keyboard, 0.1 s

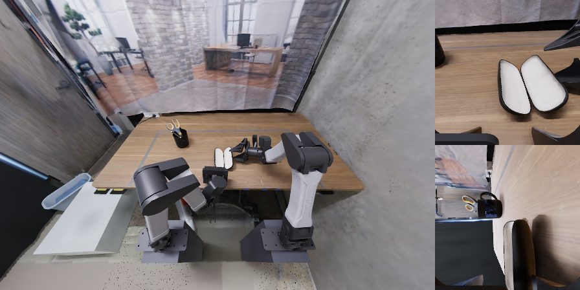R 81 570 455, -89 24 38, 24 97 -5, 70. L -16 618 355, 7 26 96, 100 2 -7, 74. Camera 634, -1 73 69, 100 1 0

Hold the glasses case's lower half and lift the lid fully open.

R> d11 r6 s3 l1 L> a1 r8 s3 k2
